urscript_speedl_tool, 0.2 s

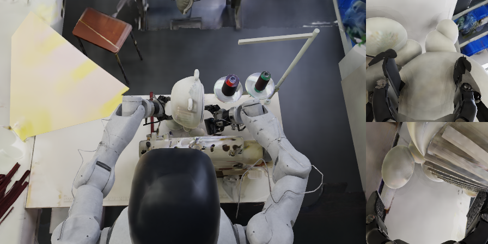R 94 1302 431, -79 62 6, -24 -40 89, 120. L -58 1294 491, 59 75 30, 4 -40 91, 72. Camera 1394, 0 95 31, 100 0 0

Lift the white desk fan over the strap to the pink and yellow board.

speedl(in_tool([0.035, 0.021, 0.021, 0.00, -0.04, -0.04]), a=5) # right
rq_move(1) # right
speedl(in_tool([0.025, 0.012, -0.041, 0.01, 0.01, 0.06]), a=5) # left
rq_move(103) # left
